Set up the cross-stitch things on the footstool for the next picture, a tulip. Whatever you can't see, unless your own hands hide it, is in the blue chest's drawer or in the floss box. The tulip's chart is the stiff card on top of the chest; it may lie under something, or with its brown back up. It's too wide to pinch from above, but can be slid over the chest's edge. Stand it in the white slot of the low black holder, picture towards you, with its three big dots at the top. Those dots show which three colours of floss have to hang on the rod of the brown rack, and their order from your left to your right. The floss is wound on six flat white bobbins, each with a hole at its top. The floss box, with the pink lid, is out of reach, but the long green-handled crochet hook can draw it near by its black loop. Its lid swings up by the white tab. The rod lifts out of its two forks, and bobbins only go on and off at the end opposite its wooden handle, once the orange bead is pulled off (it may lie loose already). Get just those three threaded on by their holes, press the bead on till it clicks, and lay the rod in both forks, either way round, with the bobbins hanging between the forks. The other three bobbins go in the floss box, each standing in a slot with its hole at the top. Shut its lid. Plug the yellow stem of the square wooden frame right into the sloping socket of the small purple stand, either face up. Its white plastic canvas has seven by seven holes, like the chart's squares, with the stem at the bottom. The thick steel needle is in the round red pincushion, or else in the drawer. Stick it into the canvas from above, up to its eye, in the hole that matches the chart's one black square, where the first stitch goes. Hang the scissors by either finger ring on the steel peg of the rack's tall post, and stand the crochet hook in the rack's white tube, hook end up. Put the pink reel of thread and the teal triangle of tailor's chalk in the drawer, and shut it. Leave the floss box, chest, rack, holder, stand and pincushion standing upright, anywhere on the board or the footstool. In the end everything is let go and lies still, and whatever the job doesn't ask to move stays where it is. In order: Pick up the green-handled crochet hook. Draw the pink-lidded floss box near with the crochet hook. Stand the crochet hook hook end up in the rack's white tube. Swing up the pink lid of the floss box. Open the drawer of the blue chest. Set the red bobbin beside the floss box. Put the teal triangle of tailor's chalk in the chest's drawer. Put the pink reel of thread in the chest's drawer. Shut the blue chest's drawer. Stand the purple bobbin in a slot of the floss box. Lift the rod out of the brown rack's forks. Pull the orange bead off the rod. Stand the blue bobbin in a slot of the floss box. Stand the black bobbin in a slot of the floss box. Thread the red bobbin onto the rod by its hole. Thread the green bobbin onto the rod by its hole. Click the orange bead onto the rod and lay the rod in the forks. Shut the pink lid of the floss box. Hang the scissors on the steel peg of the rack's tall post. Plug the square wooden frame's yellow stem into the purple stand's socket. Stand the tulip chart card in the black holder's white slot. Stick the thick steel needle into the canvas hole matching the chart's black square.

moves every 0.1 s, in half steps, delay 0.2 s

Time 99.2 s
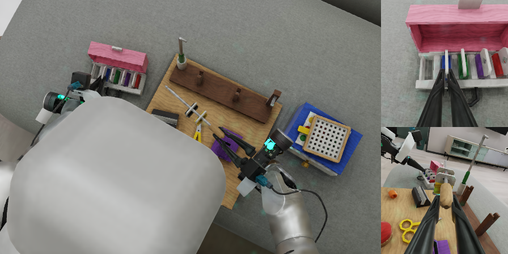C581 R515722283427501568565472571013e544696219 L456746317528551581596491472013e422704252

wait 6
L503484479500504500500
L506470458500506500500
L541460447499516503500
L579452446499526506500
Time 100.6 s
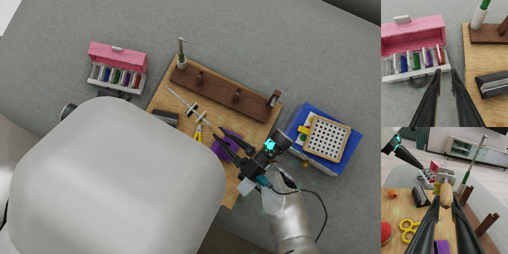C581 R515722283427501568565472571013e544696219 L476732301543554573587496451014e423704247

L595444448501528504500e559516492
L596446446499528503500
L555468471500516500500
L514488496
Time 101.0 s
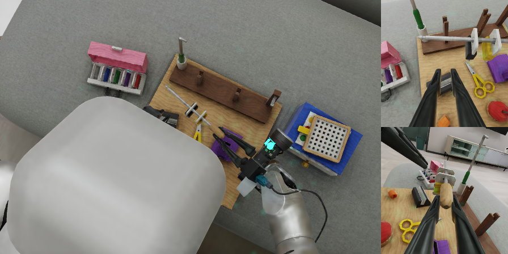C581 R515722283427501568565472571013e544696219 L496721290555556562575500433014e431706247

hold
hold
L507508510
L513516520
L513516520
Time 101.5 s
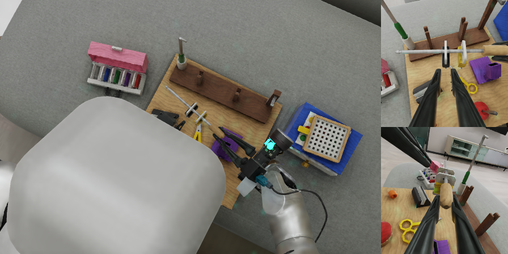C581 R515722283427501568565472571013e544696219 L499720289557555561573499432014e434707248

L513512516
L508506509
L503502505
L501502504500500500486
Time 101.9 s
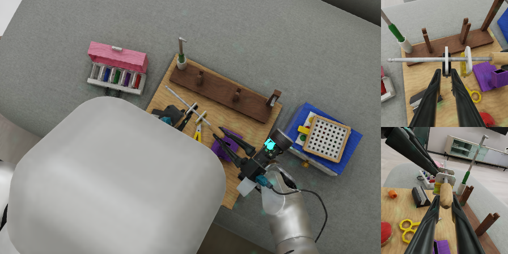C581 R515722283427501568565472571013e544696219 L501723292557555561574499432014e437707250

L499502503500500500486
hold
hold
hold
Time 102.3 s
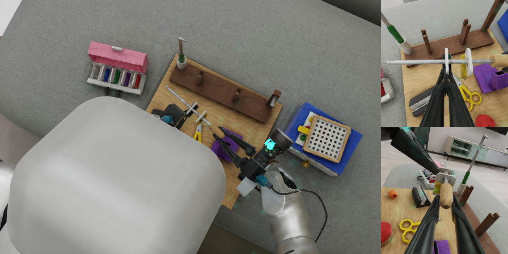C581 R515722283427501568565472571013e544696219 L502723293557555561573499432002e437707251

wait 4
L489498509
L480498518
L473498525
L468500528
L466500529
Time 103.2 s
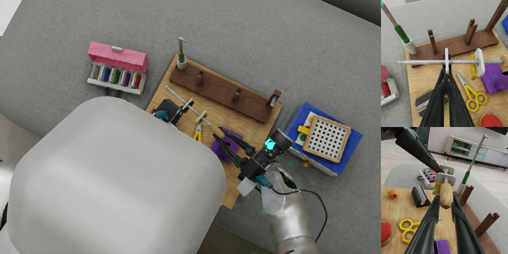C581 R515722283427501568565472571013e544696219 L499723296557556561574499432002e435707252

L468500528
L468498528
L468498531
L452498525500494500499
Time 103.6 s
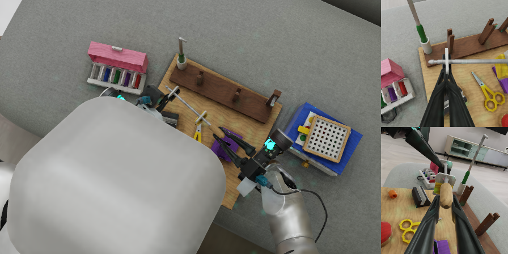C581 R515722283427501568565472571013e544696219 L491723303557556561574499432002e429706254

L437498517500488500499
L410502504501476497499
L387504495499466496499
L385524511499460498499
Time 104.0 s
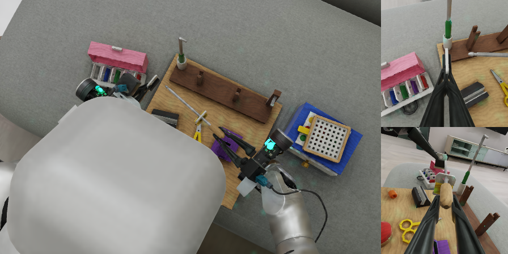C581 R515722283427501568565472571013e544696219 L480722307553555565578498438002e423704254

L393540534501458497499
L416558550499462496499
L434570560499466496499
L465560542501480497499
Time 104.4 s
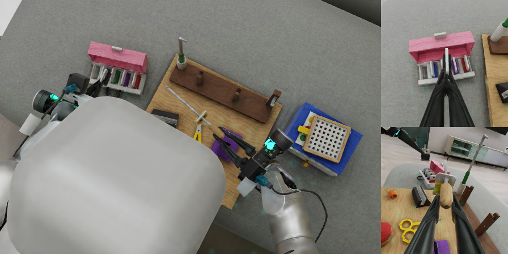C581 R515722283427501568565472571013e544696219 L455731313531553579594496466002e417701246

L490548518500492500499
L502526506
L506506501
L504500499
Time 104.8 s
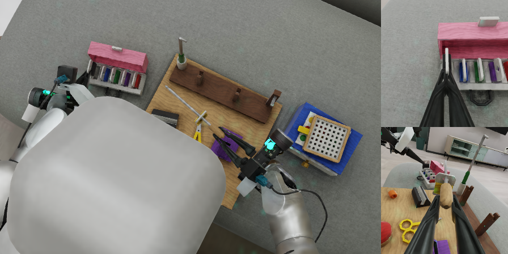C581 R515722283427501568565472571013e544696219 L450741319523553582597495476002e420703249

L503500498
L505500497
L503500498
hold
hold
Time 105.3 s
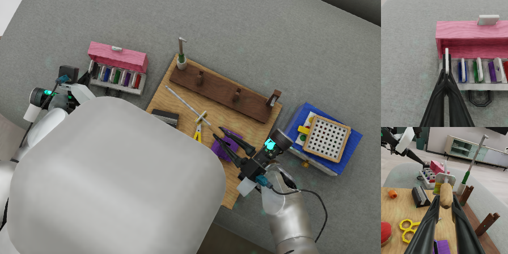C581 R515722283427501568565472571013e544696219 L450741319523553582597495476002e421704249

hold
L502504499500502500499
L501508497500504500499
L501514497
L500518500
L502518503
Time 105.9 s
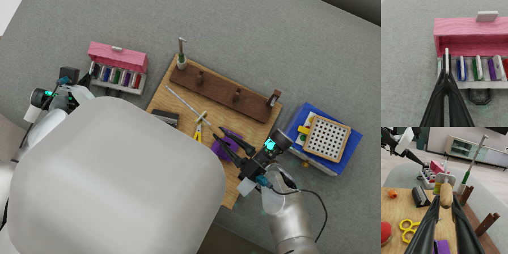C581 R515722283427501568565472571013e544696219 L450742318525553581596495474002e421704249

L504518502
L503510501500500500514
L502502499500500500513
L501500502500500500508
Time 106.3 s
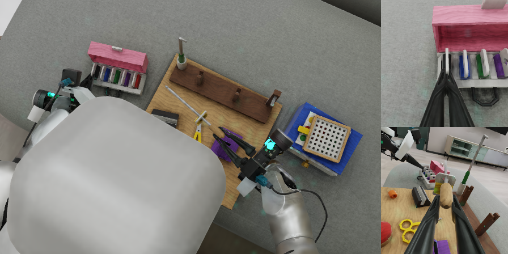C581 R515722283427501568565472571013e544696219 L451746318524553581596495474005e422704250

hold
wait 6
L500490481
L499478465
L540486462502500499500
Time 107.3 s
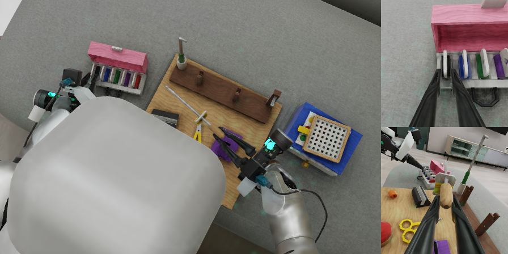C581 R515722283427501568565472571013e544696219 L451745318525553581596495474013e423704250

L582494465503500498500
L599492469504500495500
L598492471505500497500
L557496484
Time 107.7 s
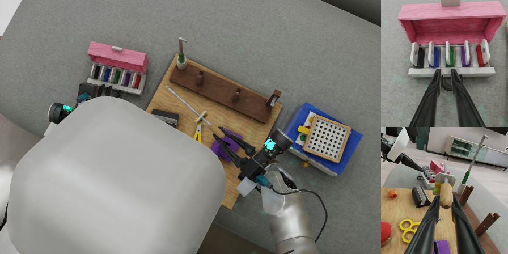C581 R515722283427501568565472571013e544696219 L462743311525551582596495474013e426705245

L515498497
hold
hold
hold
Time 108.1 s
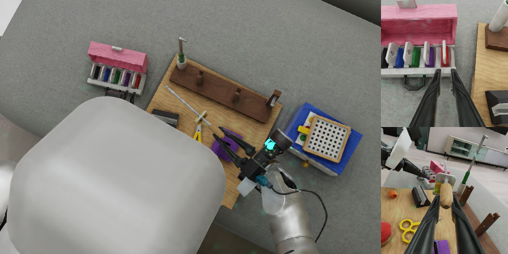C581 R515722283427501568565472571013e544696219 L472742308526550583596494474013e433706245

L502506513
L503512527
L505512526
L506510520
L503506512
L503502508
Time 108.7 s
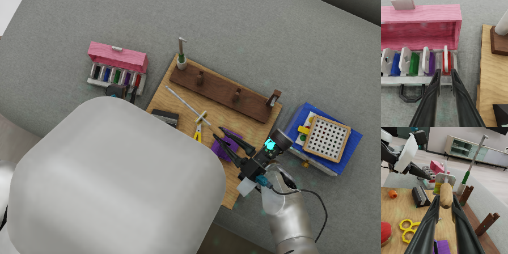C581 R515722283427501568565472571013e544696219 L473745312525550583596495474013e434707248

L501500504500500500486
L500500500499500498486
hold
hold
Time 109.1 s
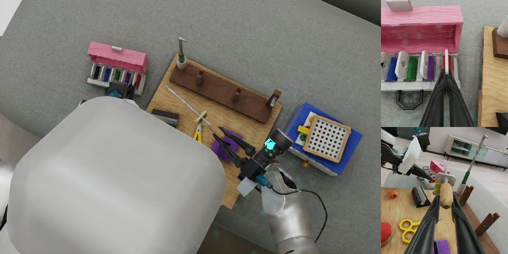C581 R515722283427501568565472571013e544696219 L473745313526550583596494474002e435707249

hold
L497482499
L497466499
L496452498
L497442495
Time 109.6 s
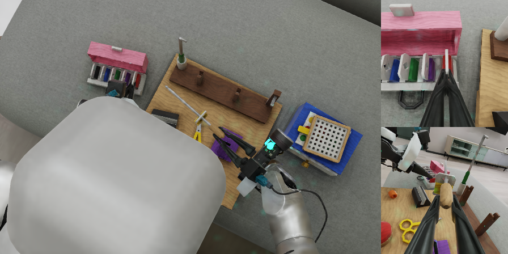C581 R515722283427501568565472571013e544696219 L473742313526550583596494474002e434707249

L497466495
L501492497
hold
hold
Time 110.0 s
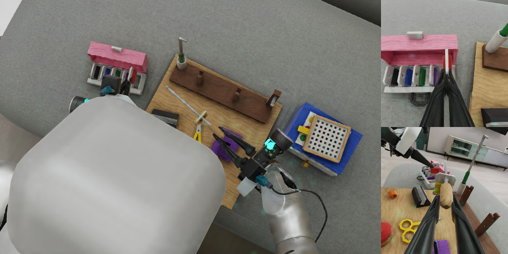C581 R515722283427501568565472571013e544696219 L472734313525550583596494474002e430706248

hold
L530478487499528506498
L558456476496556512498
L567446475494564513498
L567446475496564512498
L537468488499536506498
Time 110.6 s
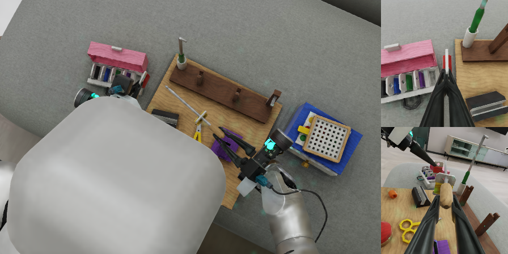C581 R515722283427501568565472571013e544696219 L480728309543554572586498449002e428706251

L509490499501508502499
hold
hold
hold
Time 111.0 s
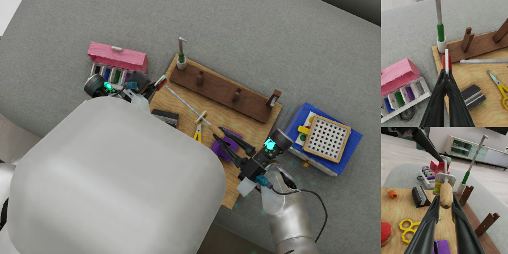C581 R515722283427501568565472571013e544696219 L487723307556557560573500432002e427706257

L507500496
L512498490
L509498492
L505500497
L507500496
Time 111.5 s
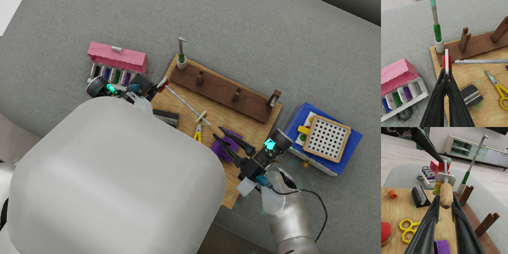C581 R515722283427501568565472571013e544696219 L488723306555557560573501432002e428706257

L511500491
L514500488
L514500488
L507500493
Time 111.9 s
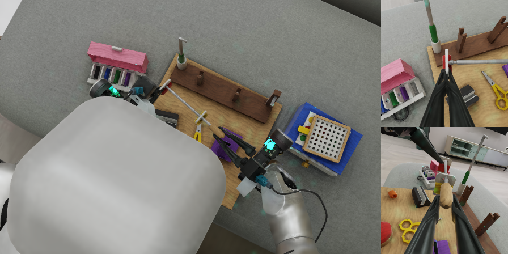C581 R515722283427501568565472571013e544696219 L490723304555557560573501432002e429706256

hold
hold
hold
L507498493
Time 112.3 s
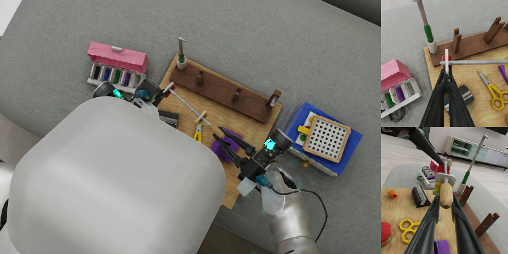C581 R515722283427501568565472571013e544696219 L491723303556557560573501432002e430706256

L515498486
L522498479
L525498476
L527500475
L527500475
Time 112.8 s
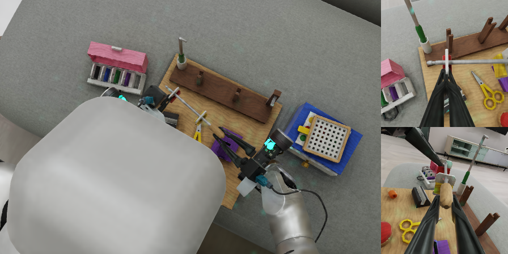C581 R515722283427501568565472571013e544696219 L494722300555557560573501432002e432707254

L528500474
L530500476
L517500486500502500514
L505498497500502500512
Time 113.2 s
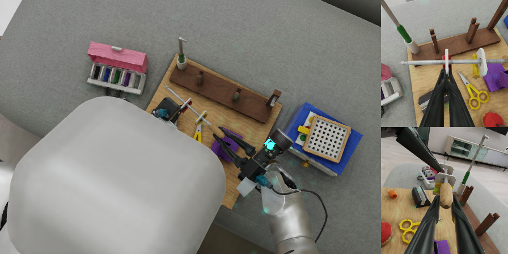C581 R515722283427501568565472571013e544696219 L501722294555557560573501432002e436707252

L500500500500500500507
hold
hold
hold
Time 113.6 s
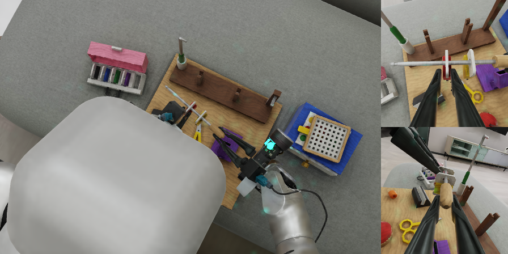C581 R515722283427501568565472571013e544696219 L501722294556557560573501432013e437707252

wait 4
L485488488
L472476475
L445508503501486497500
L419542534503472493500
L408556546502466496500
L411558546502468496500
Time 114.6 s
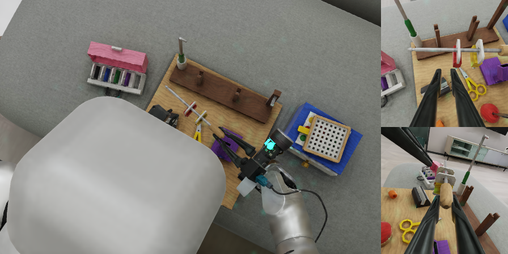C581 R515722283427501568565472571013e544696219 L493722293553555565578499437013e431707249

L412556548504468495500e486492475
L410556549502468496500e498496479
L411556546501466494500
L412556548503466493500
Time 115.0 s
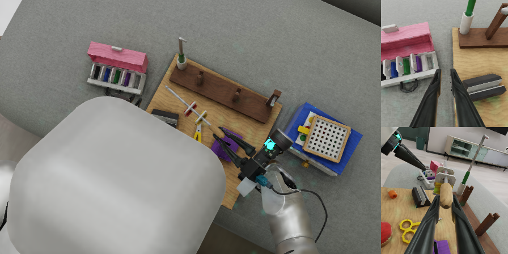C581 R515722283427501568565472571013e544696219 L474734304538551577590497457013e425705245

L451532527501482497500
L488504508
L501498502
hold
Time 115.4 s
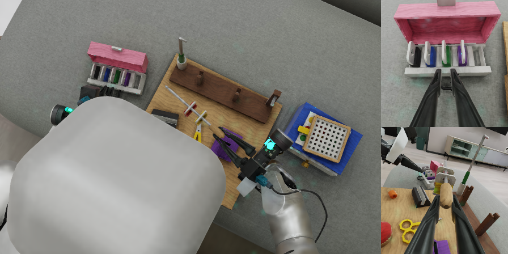C581 R515722283427501568565472571013e544696219 L460743311525550583596495474013e426705245

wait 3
L503506512
L505512523502498499500
L504510524
L505510518
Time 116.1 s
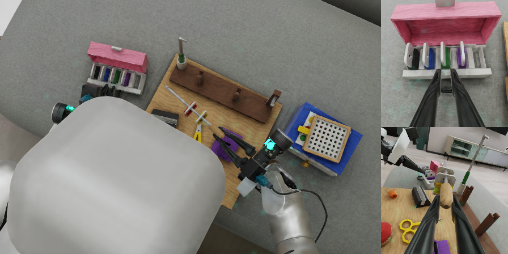C581 R515722283427501568565472571013e544696219 L461744313525549583596495474013e427705246

L503506512
L503502508
L501502502499500498487
L500502500499500498487
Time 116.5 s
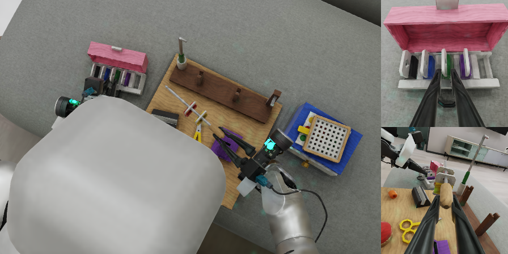C581 R515722283427501568565472571013e544696219 L462745316525549584596495474013e428706249

hold
hold
hold
L497484499
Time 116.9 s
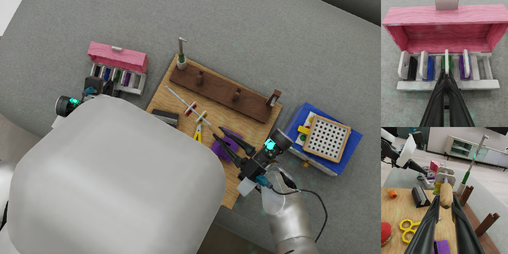C581 R515722283427501568565472571013e544696219 L462745316526549584596494474002e428706249

L496466498
L495450496
L495442496
L496464498
L497490499
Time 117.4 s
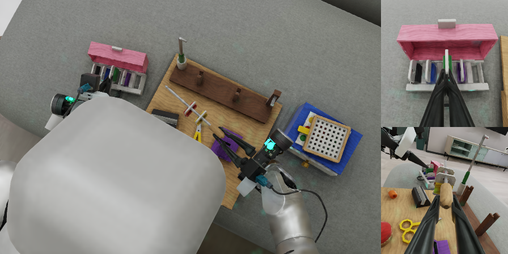C581 R515722283427501568565472571013e544696219 L461736315526549583596493474002e425705248

hold
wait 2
L528472491501514504498
L557444482498530508498
L575442475498540508498
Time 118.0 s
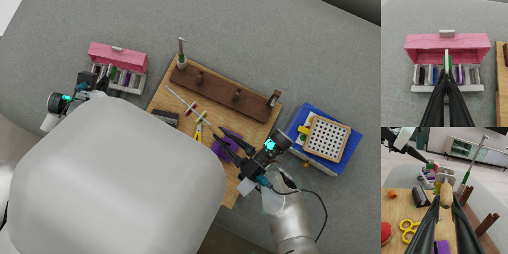C581 R515722283427501568565472571013e544696219 L462733315527549583596494472002e424705248

L581450473500544507498
L590470472501548509498
L593488470499548510498
L554496484499528506498
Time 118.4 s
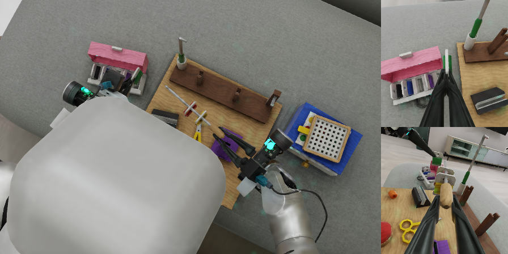C581 R515722283427501568565472571013e544696219 L480723309549553569581501442002e424705253

L515498497500508500498
hold
hold
hold
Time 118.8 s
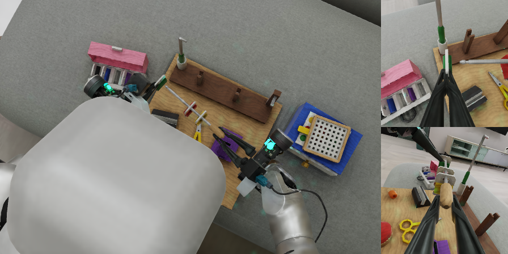C581 R515722283427501568565472571013e544696219 L487722307555555562574502432002e426705257

L507500496
L512502490
L511502491
L505500497
L506500494
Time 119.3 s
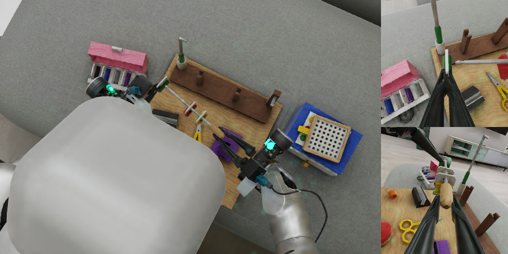C581 R515722283427501568565472571013e544696219 L488723306556555562573503432002e427706257

L511500488
L515500486
L514500488
L509500492
